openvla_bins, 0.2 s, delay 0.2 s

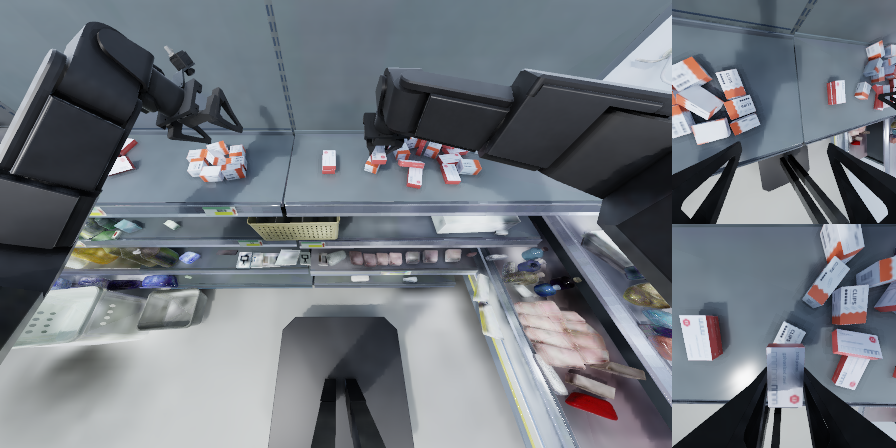R 112 -194 499, -2 28 96, 100 0 2, 37. L -257 -203 420, 38 17 91, 92 -7 -37, 99. Base. Camera 409, 0 -51 -86

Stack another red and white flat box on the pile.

98 123 131 128 127 127 83 128 128 128 128 128 128 252 128 128 128
